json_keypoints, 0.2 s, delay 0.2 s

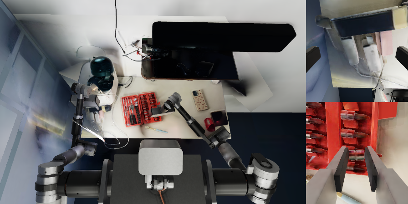R 452 -31 54, 19 16 -97, 22 -97 -12, 17. L 473 425 117, 2 1 -100, -1 -100 -1, 82. Camera -21 26 1234, 44 -2 -90, -1 -100 2
{"right": {"points": [429.5, -50.4, 170.5, 447.7, -12.9, 56.4, 456.1, -48.9, 52.0]}, "left": {"points": [470.2, 422.8, 237.3, 472.5, 373.5, 116.6, 473.2, 475.5, 118.0]}}

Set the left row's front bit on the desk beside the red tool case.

{"right": {"points": [451.8, -125.4, 153.2, 485.5, -95.0, 40.8, 493.0, -128.5, 39.3]}, "left": {"points": [468.5, 423.7, 235.3, 470.7, 374.5, 114.6, 471.5, 476.4, 116.1]}}
